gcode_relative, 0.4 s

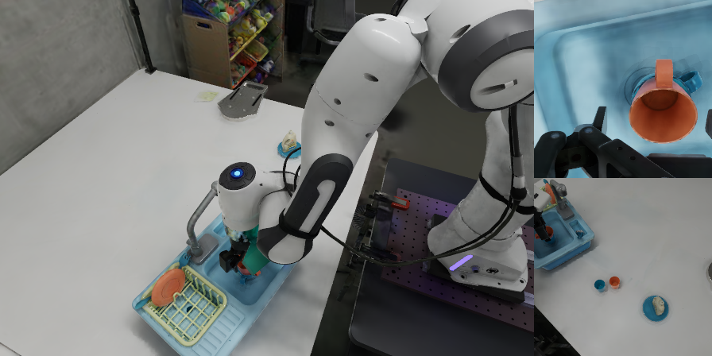R 490 204 100, -2 -1 -100, 43 90 -1, 88. Camera 299 539 884, 24 -60 -76, -93 -38 0

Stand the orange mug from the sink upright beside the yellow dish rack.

G91 G1 X-0.4 Y0.7 Z-3.9
